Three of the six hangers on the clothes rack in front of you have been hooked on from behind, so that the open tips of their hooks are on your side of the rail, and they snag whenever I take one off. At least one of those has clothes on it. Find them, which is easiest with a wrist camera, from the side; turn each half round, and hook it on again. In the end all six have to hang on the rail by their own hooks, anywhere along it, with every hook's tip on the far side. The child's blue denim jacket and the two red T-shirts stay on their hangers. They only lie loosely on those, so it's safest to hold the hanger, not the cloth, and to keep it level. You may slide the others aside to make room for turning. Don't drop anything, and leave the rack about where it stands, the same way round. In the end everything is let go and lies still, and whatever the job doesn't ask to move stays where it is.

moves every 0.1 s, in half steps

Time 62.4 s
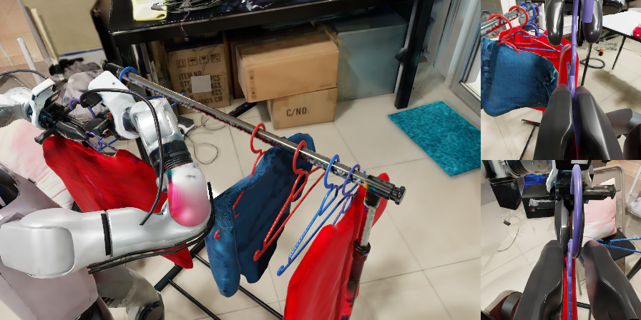C543 R420617408417535543546500589013e473615350 L417624410587518455455498411004e342625402

R502504499
R500498500
R496494501
R496492501500500500487
R497494500501500502487
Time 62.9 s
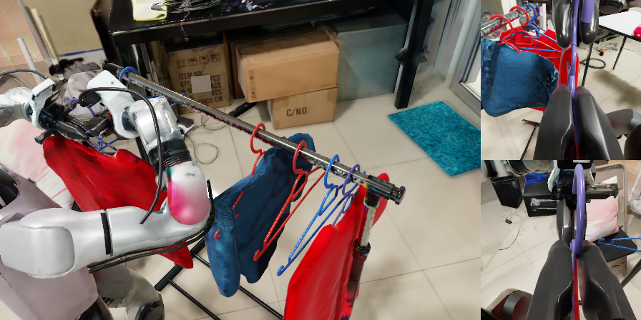C543 R420617408417536542545500589004e473615350 L417624410588518455455498411004e342625402

R500494500
R500494500
R500496500
R500494500
R500496500
R500496500
R500496500
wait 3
L500500500500500500527
L500500500500500500527
L498500501500500500518
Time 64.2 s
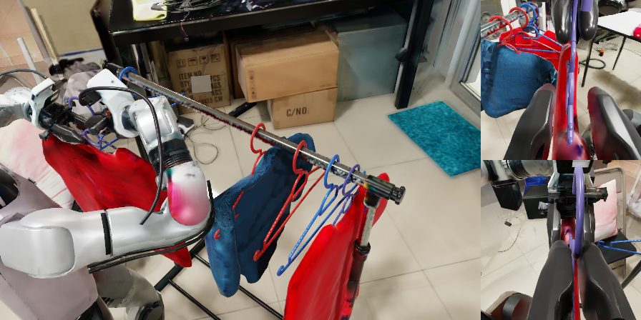C543 R420616408416534543545500589003e473615350 L417624410587518455454499411028e342625402

R500504500
hold
hold
hold
R509506495499508498498 L477492513500494500500
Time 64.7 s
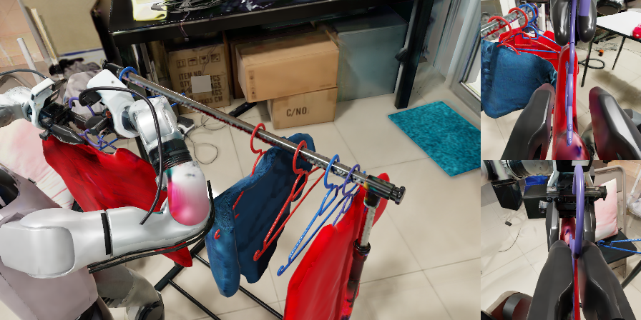C543 R420617408417535543546500589003e473615349 L416624410587518455454499411029e341625401

R519508492499516498498 L456482525500492500500
R530504486500528500498 L441468535500478500500
R533496484501536502498 L436456539502468499500
R543494483500546500498 L480478542503468500513
R547496482500550500498 L526498548506472501513
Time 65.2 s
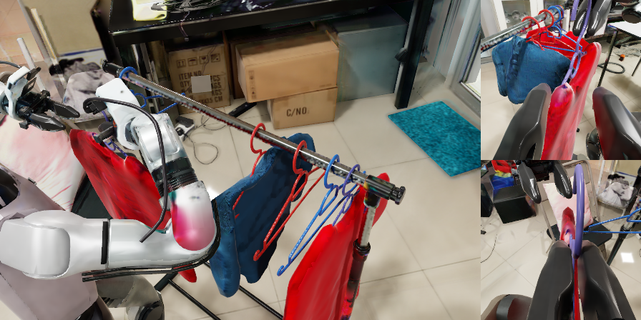C543 R429618406432535564568500573003e475618341 L407619418594518472472499404038e338624396

R554500487500554500498 L556522550503474503507
R555504492500556500498 L560534552498474504500
R557508500501556502498 L560538552497474505500
R557512503500556500498 L561540553497474505500
R559516509500558500498 L549536545498478507500
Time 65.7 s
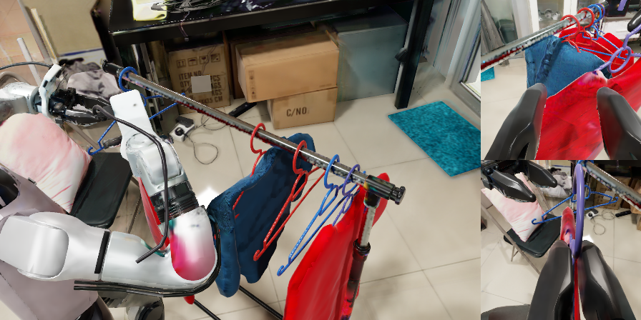C543 R442620406466536587593499537003e476621333 L421624430598519491491500400041e342624403

R560516513503558500498 L538532534498482507500
R559522519501558502498 L518524519498490504500
R558528520501558502498 L508514509498494504500
R557532523500558503498 L501506504
R561534525498560501498
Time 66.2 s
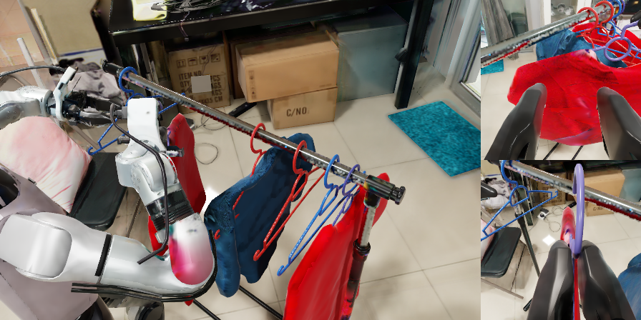C543 R455625410506535593600500494003e473626335 L424628433598522497497498400041e345625405

R567534528499562498498
R569536529500562497498
R568534530500562497498
R569532532501562494498
R559528525501552494498
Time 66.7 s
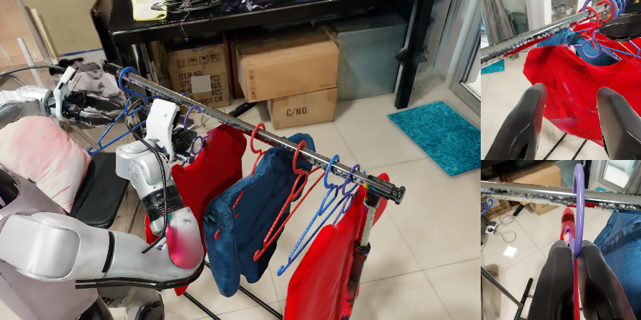C543 R468633417546537581587501450003e468633343 L424627433597522497498499400041e345624405

R549520519501542494498
R529508510501524494498
R512498506501510494498
R503494503501502494498
R497492503
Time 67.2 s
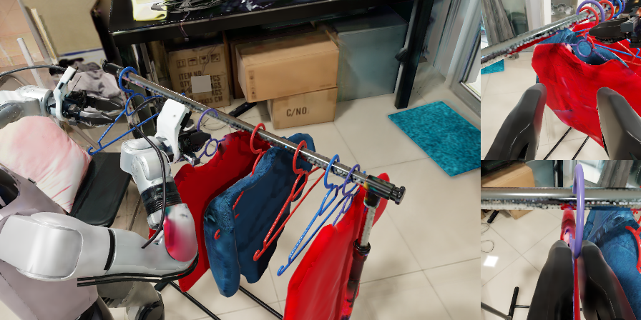C543 R474636418558537573578500438003e465634347 L424627433597522497497499400041e345624405

R497492503
R494492502
R495492504
R497494503
hold
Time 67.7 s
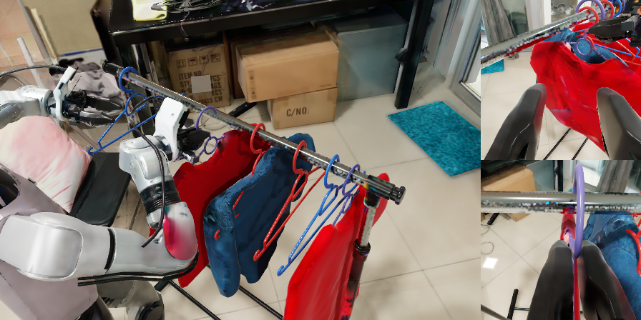C543 R473635419558536573579499438003e465634347 L424627433597522497497499400041e345624405

hold
hold
hold
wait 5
R509502511
R518504522
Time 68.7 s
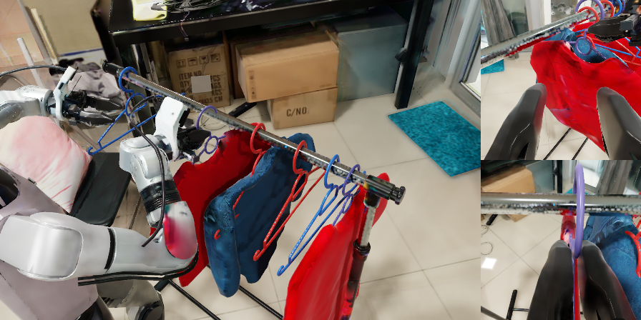C543 R474635420558535573578498438003e465633348 L424627433597522497497499400041e345624405

R525508531
R528512534
R525520537
R523528535
R516532533
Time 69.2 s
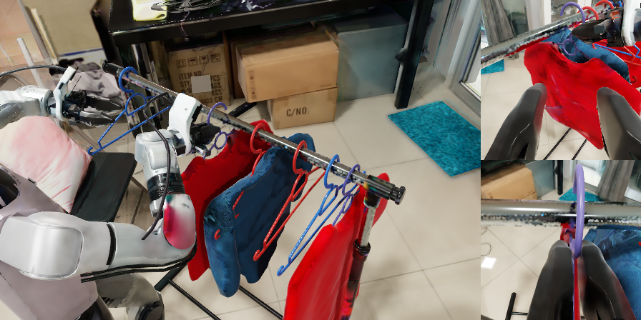C543 R478639427558536573579498438003e464632351 L424627433597522497497499400041e345624405

R513534528
R506530521
R503528513
R502518506
R503514500
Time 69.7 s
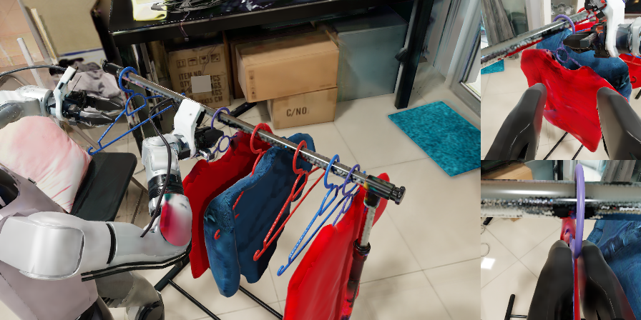C543 R479645431559536573578498438003e462633353 L424627433597522497497499400041e345624405

R502508499
R502506499
R502506499
R502506499
R502506499
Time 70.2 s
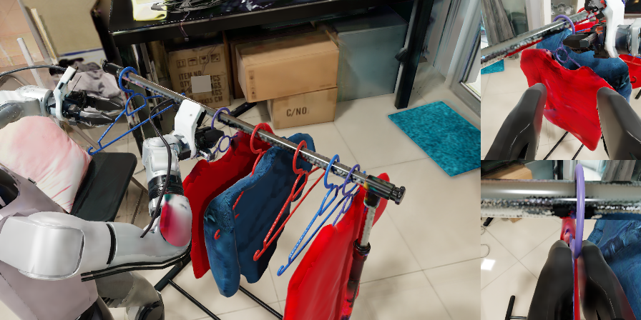C543 R479645431559535573578498438003e462633353 L424627433597522497497499400041e345624405

R502506499
R502504499
R500504497
R500504497
R500504497
R499504498
R499504498
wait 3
R500502500500500500524
R500502500500500500524
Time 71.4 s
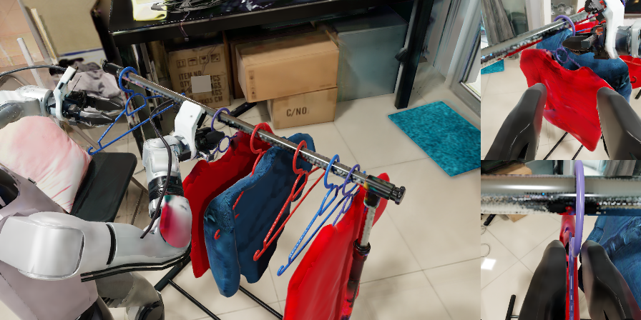C543 R479646431559536573578499438017e462634352 L424627433597522497497499400041e345624405

R500500500500500500516
R500494503
R500494503
R500494503
R500494503
R484490480
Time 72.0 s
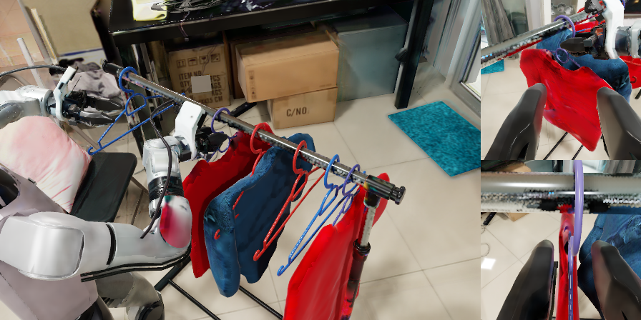C543 R479646430559535573578498438025e462634351 L424627433597522497497499400041e345624405

R467484460
R458474431503496500500
R459464417503492500500
R477454405507470497500
R492448401512450496500
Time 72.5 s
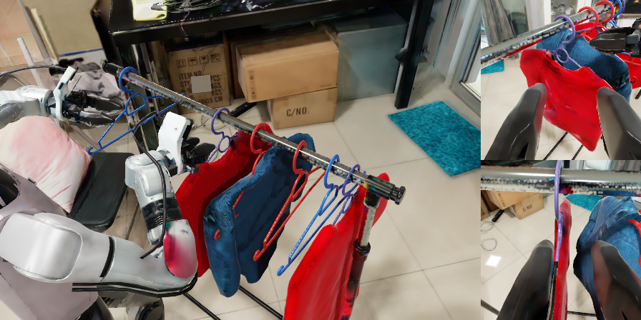C543 R475640413553533578583498445025e466636339 L424627433597522497497499400041e345624405

R506452418513444494500
R500454443514444499500
R501468476513466503500
R502478490510486502500
R498488501507496502500
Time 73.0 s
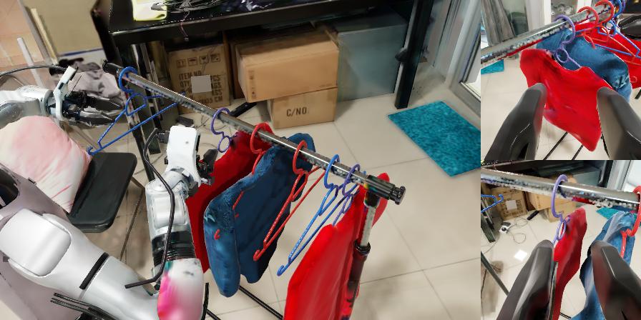C543 R475634404529527592595499470025e471629318 L424627433597522497497499400041e345624405

R506498498
R507500497
R507502497
R507502497
R506502498
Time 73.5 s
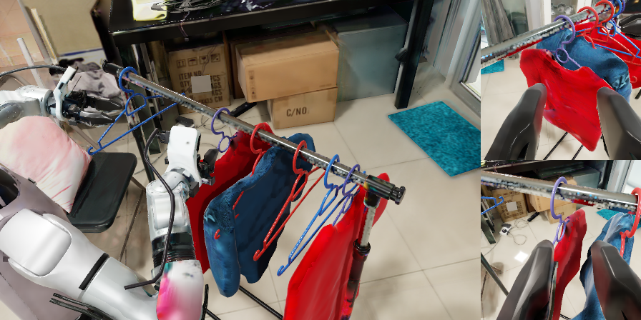C543 R476634404529527592595500470025e470629317 L424627433597522497497499400041e345624405

hold
hold
hold
hold
hold
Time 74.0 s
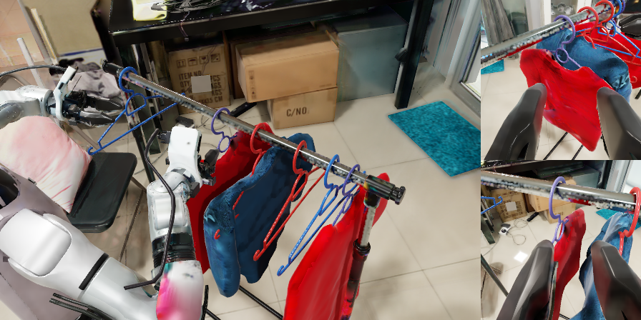C543 R476634404529527592595500470025e470629317 L424627433597522497497499400041e345624405

hold
hold
hold
hold
hold
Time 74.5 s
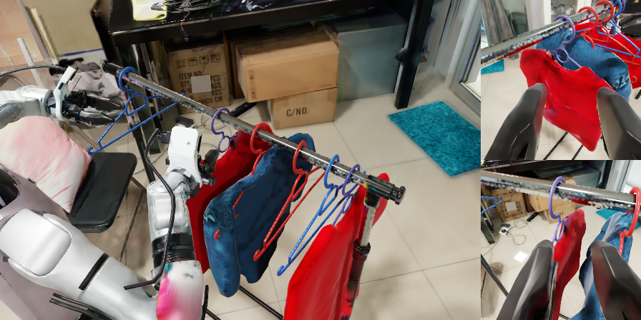C543 R476634404529527592595500470025e470629317 L424627433597522497497499400041e345624405

hold
hold
hold
hold
hold
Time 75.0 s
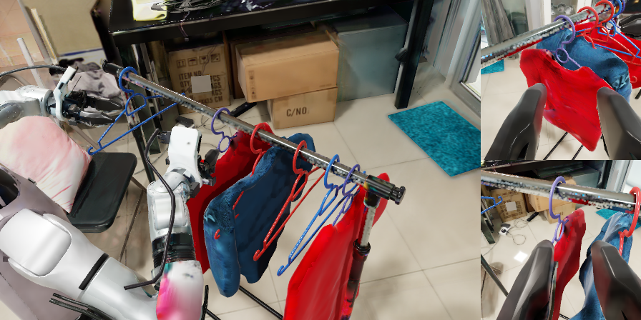C543 R476634404529527592595500470025e470629317 L424627433597522497497499400041e345624405

done
